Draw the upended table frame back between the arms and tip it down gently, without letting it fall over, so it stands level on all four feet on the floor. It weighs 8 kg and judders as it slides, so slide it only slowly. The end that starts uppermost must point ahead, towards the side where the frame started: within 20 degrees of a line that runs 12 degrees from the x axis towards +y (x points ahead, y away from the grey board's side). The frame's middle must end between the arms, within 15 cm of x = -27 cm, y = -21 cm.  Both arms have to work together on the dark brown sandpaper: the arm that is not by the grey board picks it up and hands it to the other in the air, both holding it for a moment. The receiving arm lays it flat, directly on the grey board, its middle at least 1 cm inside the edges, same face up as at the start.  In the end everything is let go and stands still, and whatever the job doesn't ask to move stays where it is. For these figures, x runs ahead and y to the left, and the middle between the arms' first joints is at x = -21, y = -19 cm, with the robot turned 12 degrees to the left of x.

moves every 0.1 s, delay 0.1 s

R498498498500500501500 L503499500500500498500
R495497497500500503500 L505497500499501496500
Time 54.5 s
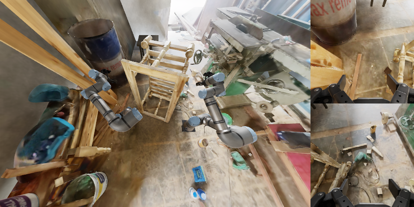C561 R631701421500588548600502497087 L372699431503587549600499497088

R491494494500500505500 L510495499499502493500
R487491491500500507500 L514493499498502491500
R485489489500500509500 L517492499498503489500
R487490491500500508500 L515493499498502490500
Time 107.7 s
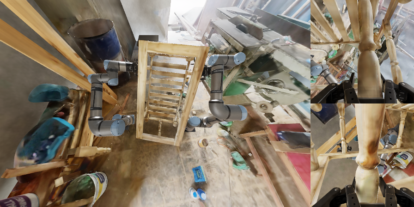C561 R583639398403515479525575439052 L479636416593529522512419558053

R502501503 L502500503
R502501503 L501500503
R502501502 L501500502
R501501502 L501500502
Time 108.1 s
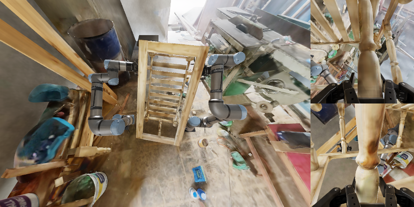C561 R583639399403515479525575439052 L479637417593529522512420558053

R501501502 L501500502
R501501503 L502501502499500501500
R502501503499499500500 L502501502
R502501503 L502501502
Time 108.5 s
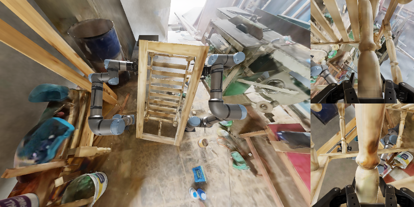C561 R583639400403515479525575438052 L479637418593529522512420558053

R501501502 L501500502
R501501502 L501500501
R501501502 L501500501
R501501501
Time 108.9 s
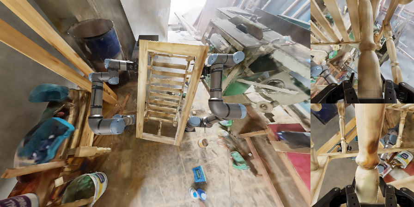C561 R584640401403514478525574438052 L479637419593530521512420559053

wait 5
L501500499
hold
L501501500500500499509
L501501501500500500509
L500502502500500500515
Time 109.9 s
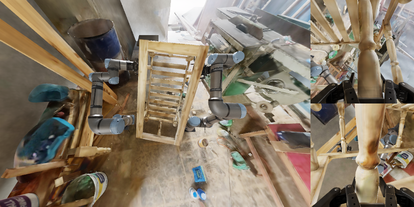C561 R584640401403514478525574438052 L480637419593530521512420559053

L500502502499500500515
L500503502499500500506
L500503503499500500512
L500503503500500500506
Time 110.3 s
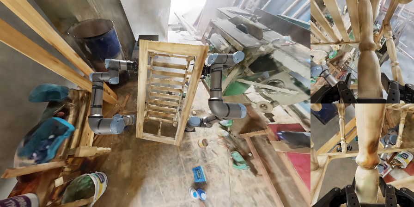C561 R584640401403514478525574438052 L480637420593530521512420559068

L500503503500500500506
L500503502500500500506
L500502502
L500502501
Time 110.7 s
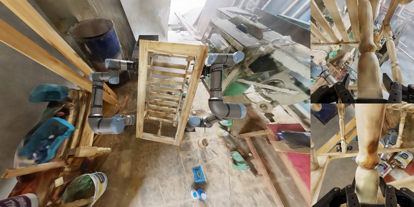C561 R584640401403514478525574438052 L480638420593530521512420559074

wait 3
L497501500500500500506
L495501501500500500506
L489500501500500500506
L484499501500500499506
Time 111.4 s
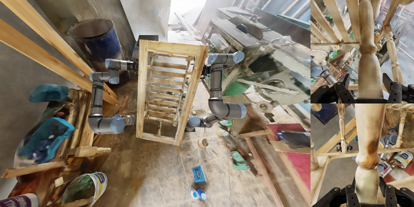C561 R584640401403514478525574438052 L480638420593530521513420559074

L480497500
L477497500
L480497499
L479498499
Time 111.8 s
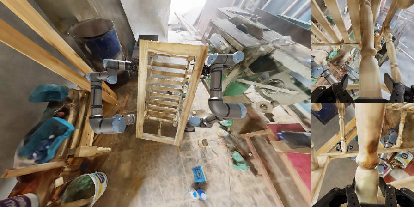C561 R584640401403514478525574438052 L475638421593530521512421560080

L478498498
L482498498
L481498497500501500500
L481499496
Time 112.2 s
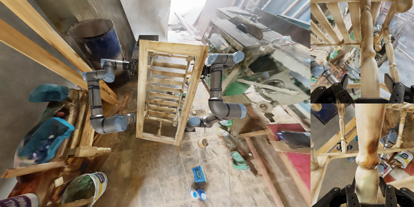C561 R584640401403514478525574438052 L470638421593530521512421560080

L480501495500502500492
L480504495499503500492
L483508492499505499485
L486512490498506499485
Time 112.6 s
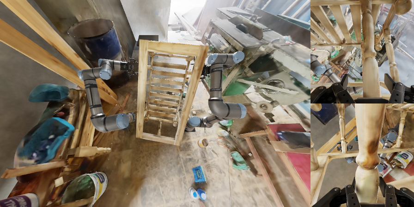C561 R584640401403514478525574438052 L466639420593530519513421560076

L489513490498506499492
L494515489498507499486
L498517489498507499492
L501518488498507498493
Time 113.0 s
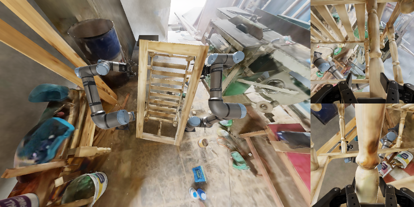C561 R584640401403514478525574438052 L463642417595530514516422560065

L502519488498508498493
L503520487498508498500
L503516490498506499500
L505515489498506499500
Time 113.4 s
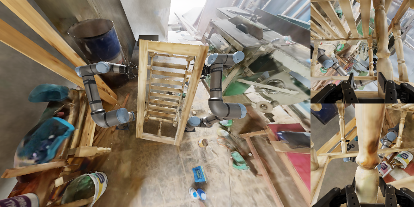C561 R584640401403514478525574438052 L463647415596529507519423560057

L507514488498505499500
L509515487498505499500
L510516486498505499500
L511516486499505499500
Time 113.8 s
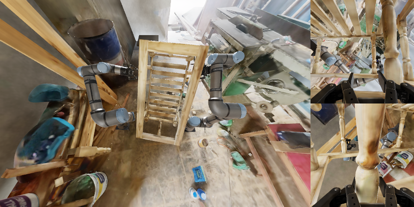C561 R584640401403514478525574438052 L465650412596528502521423561057

L511515486499505499500
L512514485499505499500
L512513485499505500500
L513513484499504500500
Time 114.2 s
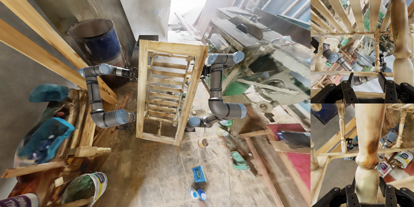C561 R584640401403514478525574438052 L467654409596527498523424561057

L513512485499504500500
L513511485499504500500
L512510486499503499500
L510508489
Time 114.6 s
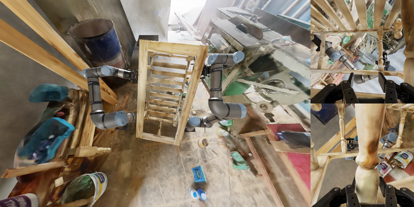C561 R584640401403514478525574438052 L470657405596527494525425561057

L509506490
L508504490500502500500
L508503490
L508502490
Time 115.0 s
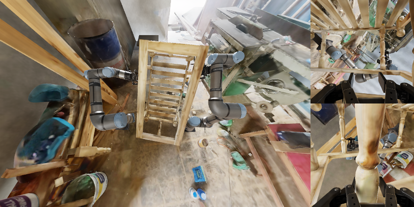C561 R584640401403514478525574438052 L472659403596527492526425561057

L507502491500501500500
L507501492
L506501493499501499500
L505500493
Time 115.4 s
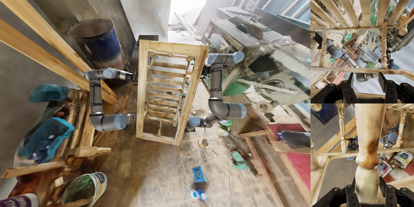C561 R584640401403514478525574438052 L474659401596527491526425561057

L505500494
L504499494
L504499495
L504499495
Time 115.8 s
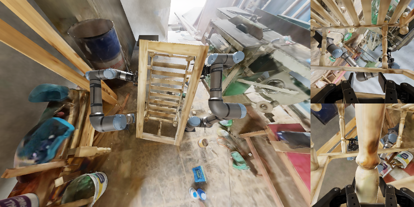C561 R584640401403514478525574438052 L475660399596526490526425561057

L503498496
L503498496
L502498496
L501498496
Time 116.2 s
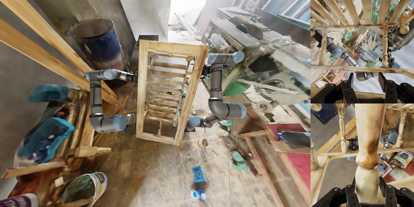C561 R584640401403514478525574438052 L476659398596526490526425561057

L500498496
L500498496
L500498496
L500498497
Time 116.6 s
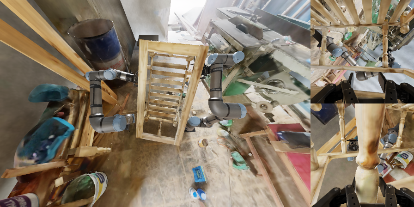C561 R584640401403514478525574438052 L476659397596526490526425561057

L499498497
L499498497
L499497497
L499497497
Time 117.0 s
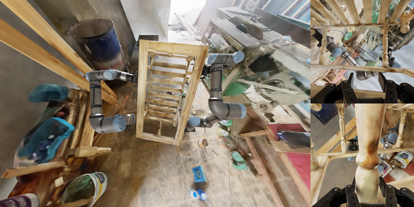C561 R584640401403514478525574438052 L476659397596526490526426561057

L499497497
L499498498
L499498499
hold
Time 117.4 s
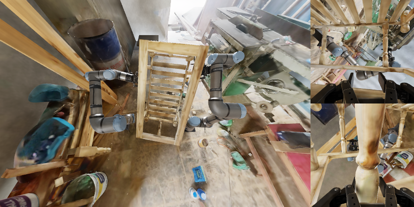C561 R584640401403514478525574438052 L476659396596526490526426561057

hold
L500499499
L500498499
L500498498
L500498497
L499498497
L499498497
R501501499500500499505 L499498497
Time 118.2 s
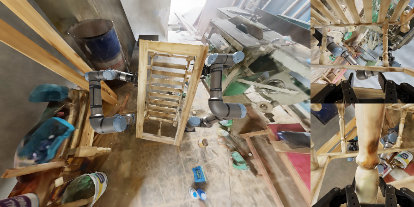C561 R584640401403514478525574438052 L476658396596526490526425561057

R501501499500500499505 L499498497
R501501499500500499508 L500498498
R501500499500500500508
R501500499500500500509
